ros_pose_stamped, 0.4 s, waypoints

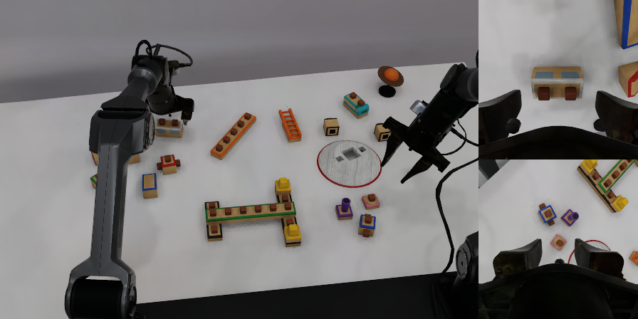R 279 -250 149, -4 40 -92, 70 66 25, 44. L 578 208 59, 34 -7 -94, 22 98 0, 85. Camera -489 151 1047, 68 -7 -73, -11 -99 0
right_pose: {position: {x: 0.2791, y: -0.2496, z: 0.1485}, orientation: {x: -0.370, y: -0.907, z: -0.179, w: 0.097}}
right_gripper: {position: 0.0436}
left_pose: {position: {x: 0.5781, y: 0.2077, z: 0.0589}, orientation: {x: 0.109, y: 0.978, z: -0.017, w: 0.177}}
left_gripper: {position: 0.0845}

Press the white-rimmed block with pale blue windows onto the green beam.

right_pose: {position: {x: 0.2790, y: -0.2494, z: 0.1484}, orientation: {x: -0.370, y: -0.907, z: -0.178, w: 0.097}}
right_gripper: {position: 0.0439}
left_pose: {position: {x: 0.5824, y: 0.2071, z: 0.0213}, orientation: {x: 0.107, y: 0.979, z: -0.019, w: 0.175}}
left_gripper: {position: 0.0853}
